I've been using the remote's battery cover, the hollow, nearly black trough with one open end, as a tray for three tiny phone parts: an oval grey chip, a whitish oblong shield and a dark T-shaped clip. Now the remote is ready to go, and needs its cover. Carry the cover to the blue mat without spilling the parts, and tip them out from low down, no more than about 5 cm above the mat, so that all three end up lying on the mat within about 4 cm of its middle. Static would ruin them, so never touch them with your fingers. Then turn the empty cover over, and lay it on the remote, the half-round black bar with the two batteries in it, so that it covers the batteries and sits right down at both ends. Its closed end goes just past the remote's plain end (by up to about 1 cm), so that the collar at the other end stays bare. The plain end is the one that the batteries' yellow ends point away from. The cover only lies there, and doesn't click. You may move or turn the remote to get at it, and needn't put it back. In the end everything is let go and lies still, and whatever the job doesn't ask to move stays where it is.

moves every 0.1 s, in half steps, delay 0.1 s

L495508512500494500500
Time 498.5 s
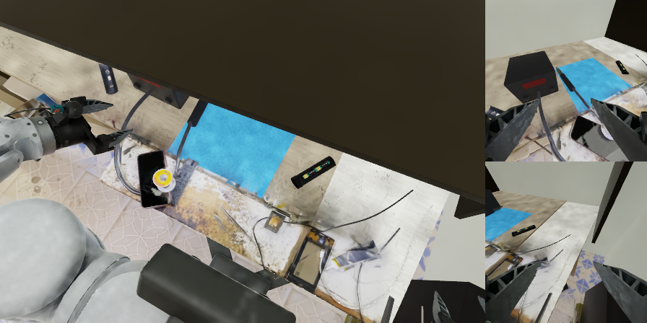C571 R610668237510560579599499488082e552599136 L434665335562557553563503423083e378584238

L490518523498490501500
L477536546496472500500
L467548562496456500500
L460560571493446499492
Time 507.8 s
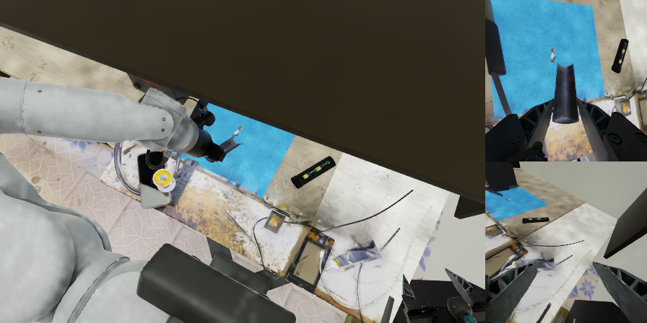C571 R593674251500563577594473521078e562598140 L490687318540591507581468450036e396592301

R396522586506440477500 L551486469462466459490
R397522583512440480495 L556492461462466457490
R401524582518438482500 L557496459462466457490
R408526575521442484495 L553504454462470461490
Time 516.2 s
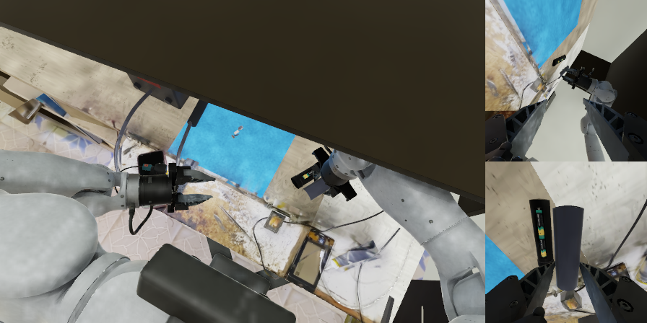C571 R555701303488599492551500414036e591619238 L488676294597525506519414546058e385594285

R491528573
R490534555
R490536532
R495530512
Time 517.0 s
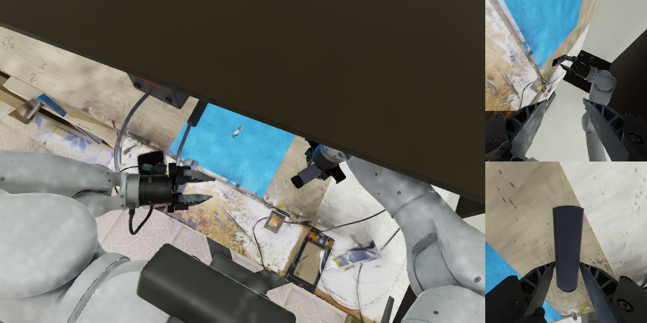C571 R553710314488599493550500414036e583623247 L488676294597525506519414546058e385594285

R499504498e497510495
Re497510495
hold
hold
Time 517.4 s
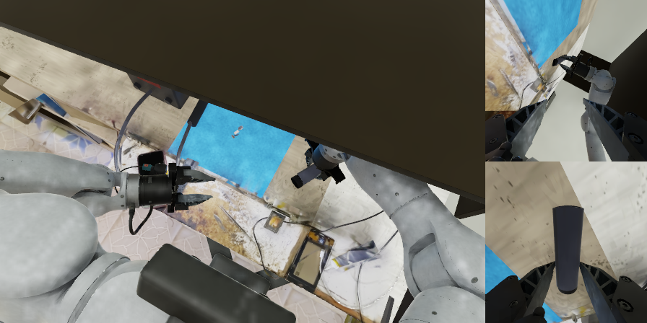C571 R553711314488599493550500414036e582624246 L488676294597525506519414546058e385594285

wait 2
R502500499
R503502501
R503502501500500500517
R501500502501500502517
R500500500501500502512
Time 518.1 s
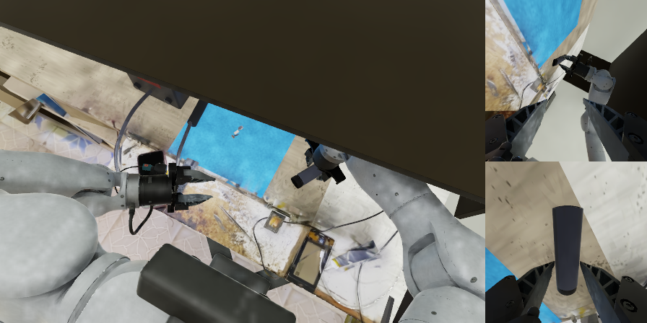C571 R554711314488599493551500414051e582624246 L488676294597525506519414546058e385594285

hold
hold
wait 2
R499486498
R499472498
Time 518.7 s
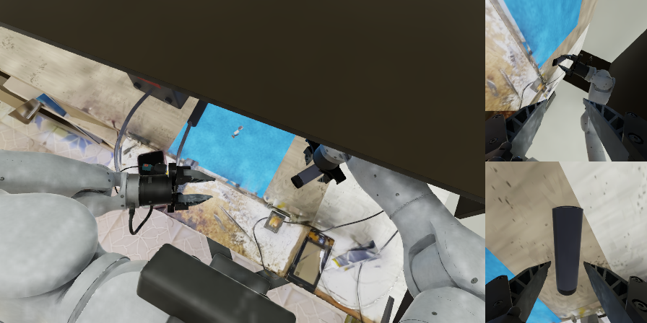C571 R553711314487599493551501414051e583624245 L488676294597525506519414546058e385594285

R494456485
R487448471
R489456470
R495468478
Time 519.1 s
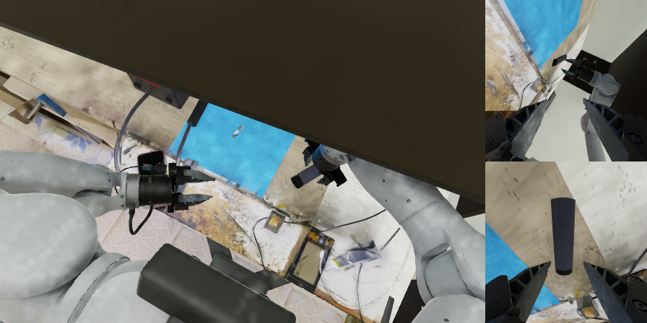C571 R551702309487599493551501414051e587622243 L488676294597525506519414546058e385594285

R499484489
R501494497
hold
hold
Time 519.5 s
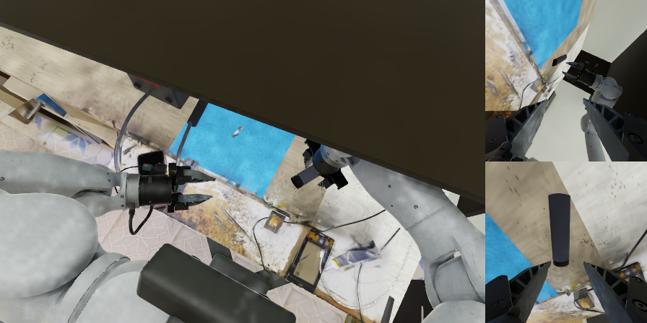C571 R551700308487599493551501414051e588621241 L488676294597525506519414546058e385594285

hold
hold
hold
hold
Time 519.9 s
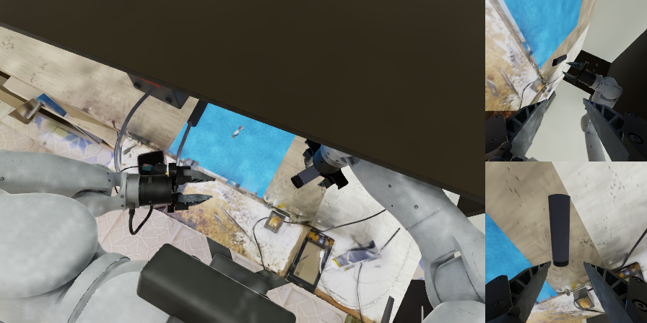C571 R551700308487599493551501414051e588621241 L488676294597525506519414546058e385594285

hold
hold
hold
hold
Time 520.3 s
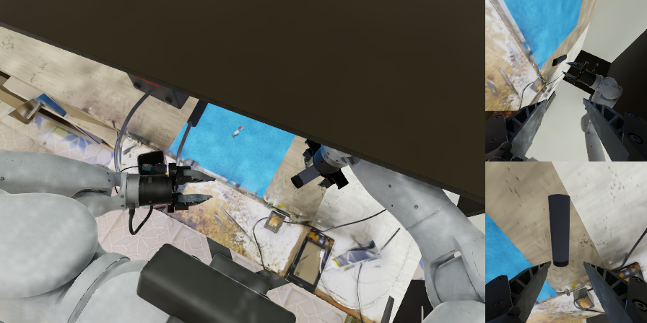C571 R551700308487599493551501414051e588621241 L488676294597525506519414546058e385594285

hold
hold
hold
hold
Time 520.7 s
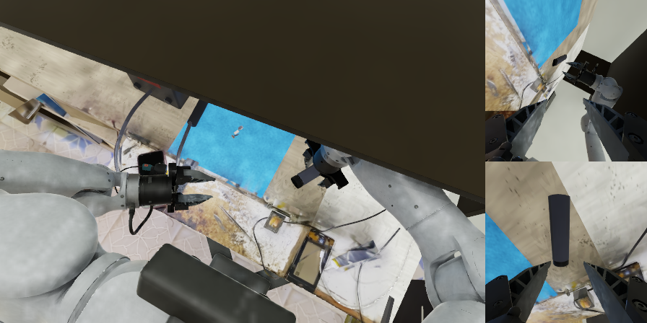C571 R551700308487599493551501414051e588621241 L488676294597525506519414546058e385594285

done
